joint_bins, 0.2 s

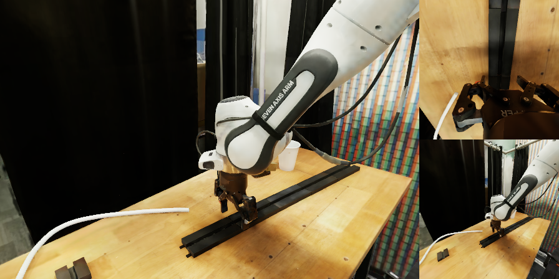R joints -5 20 18 -127 -11 145 -70, 535 127 24, -1 -1 -100, -100 0 1, 85. Camera 87 492 482, 78 -51 -35, -56 -83 -4

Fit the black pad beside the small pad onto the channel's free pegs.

125 112 130 129 138 112 119 255
